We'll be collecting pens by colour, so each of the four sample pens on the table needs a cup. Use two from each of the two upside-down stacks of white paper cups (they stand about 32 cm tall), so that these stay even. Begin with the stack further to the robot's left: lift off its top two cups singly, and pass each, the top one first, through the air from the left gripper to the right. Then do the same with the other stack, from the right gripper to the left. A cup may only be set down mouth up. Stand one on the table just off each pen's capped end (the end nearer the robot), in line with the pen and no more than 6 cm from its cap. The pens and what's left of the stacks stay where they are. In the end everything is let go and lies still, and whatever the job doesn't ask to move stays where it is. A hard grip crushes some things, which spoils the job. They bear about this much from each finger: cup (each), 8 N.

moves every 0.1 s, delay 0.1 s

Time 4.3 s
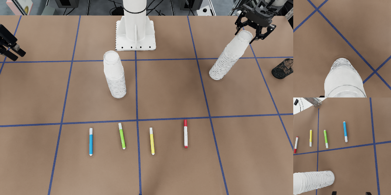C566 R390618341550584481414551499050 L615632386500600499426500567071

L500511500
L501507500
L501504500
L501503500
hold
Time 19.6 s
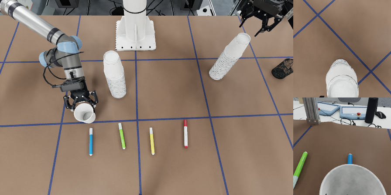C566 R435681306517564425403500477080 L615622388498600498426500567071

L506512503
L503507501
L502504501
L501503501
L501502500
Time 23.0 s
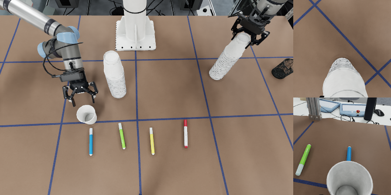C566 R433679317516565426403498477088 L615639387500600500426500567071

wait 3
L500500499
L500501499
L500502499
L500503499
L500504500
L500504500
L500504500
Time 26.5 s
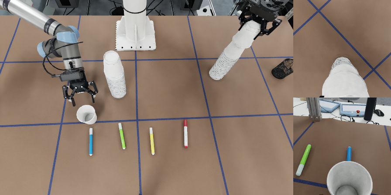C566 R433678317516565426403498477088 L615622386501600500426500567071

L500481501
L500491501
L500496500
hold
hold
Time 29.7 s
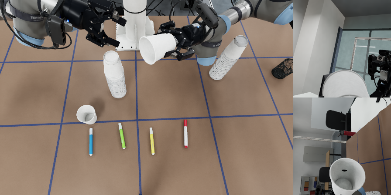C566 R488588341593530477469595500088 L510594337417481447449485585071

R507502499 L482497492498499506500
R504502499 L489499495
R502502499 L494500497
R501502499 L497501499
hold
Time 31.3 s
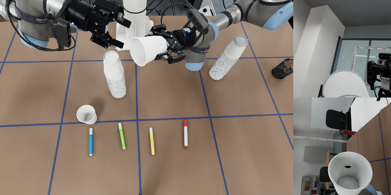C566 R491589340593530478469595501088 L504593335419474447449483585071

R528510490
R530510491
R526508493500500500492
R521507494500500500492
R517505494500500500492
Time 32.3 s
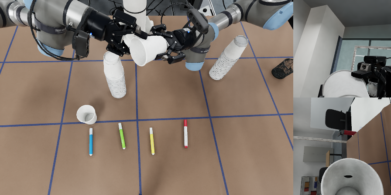C566 R503593335593530478469595501079 L504593335419474447450483585071

R505501494
R504500495
R502500497
R501500498
hold
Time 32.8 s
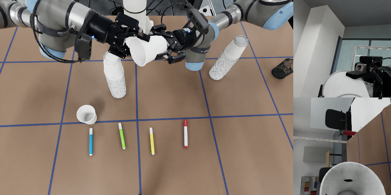C566 R504594334593530478469595501080 L504593335419474447449483585071

hold
R502500498
R503500497
R502500497
R502500498
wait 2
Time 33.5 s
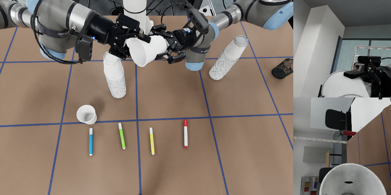C566 R505594333593530478469595501080 L504593335419474447449483585071

hold
hold
L500500500500500500516
L500500500500500500516
L500500500500500500516
L500500500500500500516
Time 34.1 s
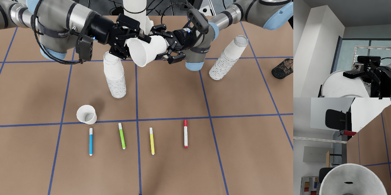C566 R505594333593530478469595501080 L504593335419474447449483585074

L500500500500500500510
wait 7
R493498496 L504501502
R487496492 L508502505
R471502486503503505500 L519506512
R457510481506506510500 L529509518
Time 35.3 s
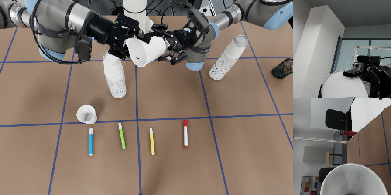C566 R504593332593530478469595501080 L505593335419474447449483585087

R453524476510514520500 L535512523
R453536472514521528500 L539513525
R455543465515528535500 L536512524
R456547459515532539500 L533511521
R455550454513535541500 L525508517
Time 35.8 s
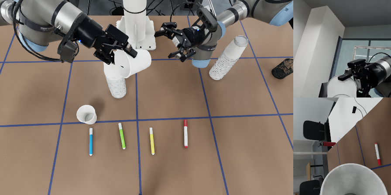C566 R492601324579552468451585517080 L515597341419474447450483585087

R453550451512536542500 L519506512
R452557453511536544500 L512504508
R453564457511536544500 L507502505
R455578466511535545500 L503501503
R457591473512535545500 L501501502
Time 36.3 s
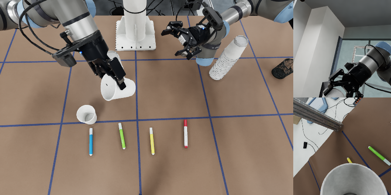C566 R479618309534583455432554549080 L520598345419474447450483585087

R463602487512534544500
R469609498511534543500
R476611512509534543500
R481612522508535542500
R489598530503536541500
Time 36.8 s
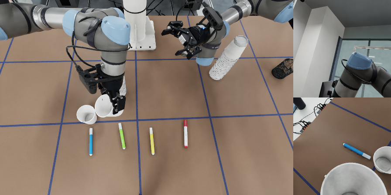C566 R468653305472589465442513580080 L520598345419474447449483585087

R496583534499536540500
R505558530495533536500
R512537524492529532500
R512531517492520523500
R509532511494513515500
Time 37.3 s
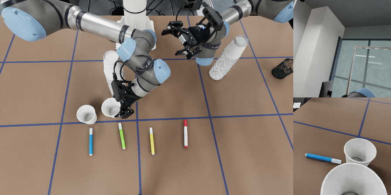C566 R468673312434572479468499595080 L520598345419474447449483585087

R505529506496507509500
R503526504498503504500
R502518502
R501511501
R501506501
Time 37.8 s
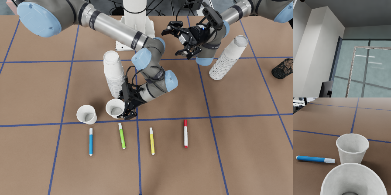C566 R469681314426565482477500597080 L520598345419474447449483585087

R501503501
hold
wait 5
R499505501 L501497499503501501500
R497509502501500499500 L502495499507502502500
R497515502 L505489499516504506500
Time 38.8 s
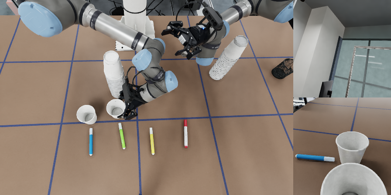C566 R470682315426565482476500597080 L520598345419474447450483585087

R496519502 L508483500524506509500
R495520502 L511477500533508513500
R496519502501501499500 L513472501540509515500
R496516501 L515469501544509517500
R497514501 L516468502547509517500
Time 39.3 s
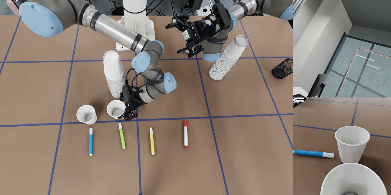C566 R469686315427566482476500597080 L523593345418480446458456580087

R498510501501500500508 L519469504549508518500
R499507501501500500508 L522470506549507518500
R506501502501500500508 L526473508550505519500
R514496503500500500508 L529475510550504519500
R526478506 L531478512549503519500
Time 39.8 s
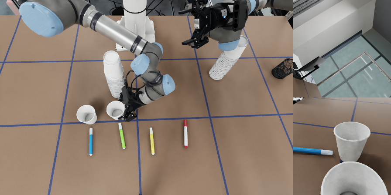C566 R469689315427566483477499597086 L528584346417491446477416549087

R536461508 L532480513548502519500
R538443503507491499500 L530483513544501517500
R537430496515483497500 L528484513540501516500
R532428492523472495500 L524487511534500513500
R525428488528465494500 L520489510528500511500
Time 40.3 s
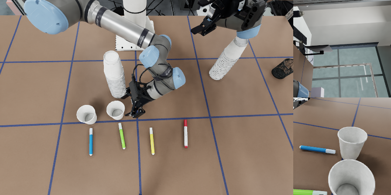C566 R479678317428567482471494596088 L537578350416501446496400505087

R518433490530460493500 L515492507521500508500
R510439494531457494500 L511494506515500506500
R505440500531455493500 L507496504510500504500
R502441505530454493500 L504498502506500502500
R499440512529453492500 L502499501503500501500
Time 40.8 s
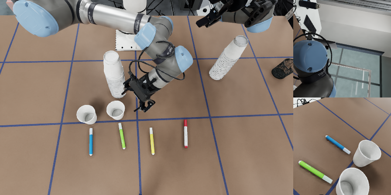C566 R485658315441578478435471570088 L542576352416505446504402483087

R496439518527452491500
R494438524526451490500
R491438530525451489500
R488439535524450489500
R485440539523450488500
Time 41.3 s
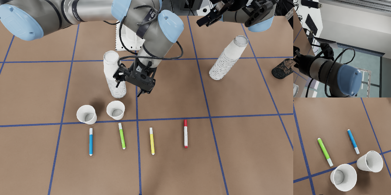C566 R485640320461589478409465520088 L542576352416506447505402481087

R482444542521449489500
R479447545520449489500
R475453547519448489500
R471459548519448490500
R468467548517448490500
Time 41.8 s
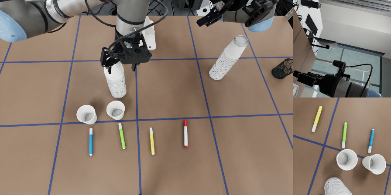C566 R480623333482597484410477463088 L542576352416506447505402481087

R465474548516449491500
R465483545514453492500
R465490542512457493500
R470503534509466494500
R475513527507474495500
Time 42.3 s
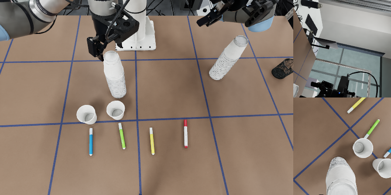C566 R470616348496600496442495419088 L542576352416506447505402481087

R483517517505483497500
R489517510503490498500
R494513506502494499500
R496508504501497499500
R498504502
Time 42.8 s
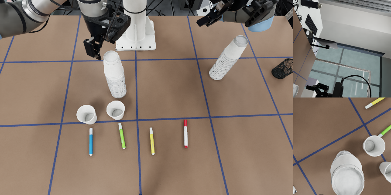C566 R466620351499600500454500411088 L542576352416506447505402481087

R498502502
R499501501
hold
hold
hold
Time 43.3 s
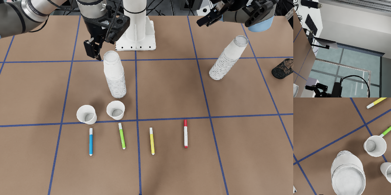C566 R465621352500600500455500411088 L542576352416506447505402481087

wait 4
R503501499500500500484
R505502497500500500484
R510507495500500500484
R514511493
R514519494500500500494
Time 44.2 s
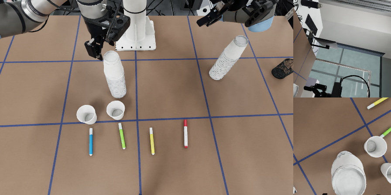C566 R466622352500600500455500411074 L542576352416506447505402481087

R512525495
R508529496
R504532497
R501530498
R500528499
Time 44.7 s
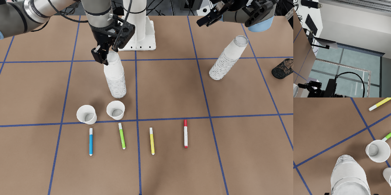C566 R469629350500600500455500411071 L542576352416506447505402481087

R500522499
R500516499
R500511499
R499507499
R499505499
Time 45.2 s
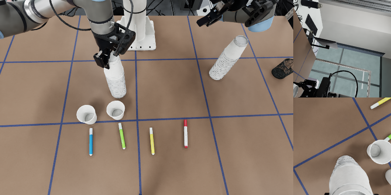C566 R470634350500600500455500411071 L542576352416506447505402481087

R499503499
R499503499
R500502500
hold
hold
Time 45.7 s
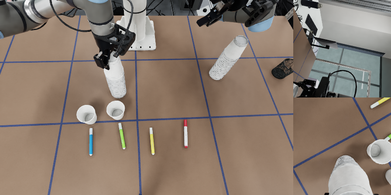C566 R469635350500600500455500411071 L542576352416506447505402481087

R500501500
R500502500
R500502500
R500503500
R500503500
R500503500
R500503500
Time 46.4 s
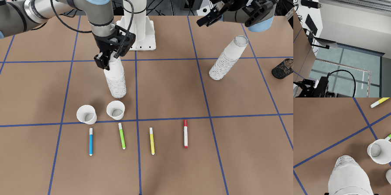C566 R469636350500600500455500411071 L542576352416506447505402481087

R500503500
R500503500
R500503500
R500503500
R500503500
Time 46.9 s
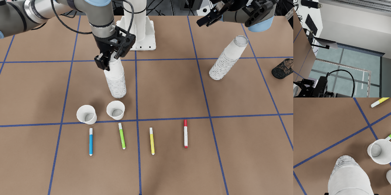C566 R469637350500600500455500411071 L542576352416506447505402481087

R500504500
R500504500
R500504500
R500503500
R500503500
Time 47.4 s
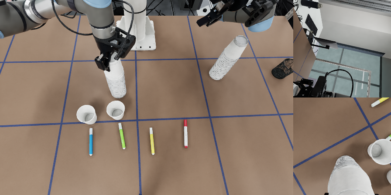C566 R469638350500600500455500411071 L542576352416506447505402481087

R500503500
R500503500
R500504500
R499504500
R500500500
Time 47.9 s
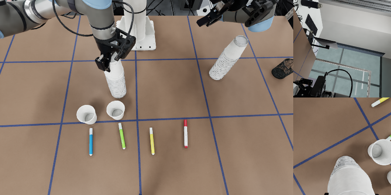C566 R470639350500600500455500411072 L542576352416506447505402481087

R500500500
R500498500
hold
R500493500
R500488500
R501475500
R501463500
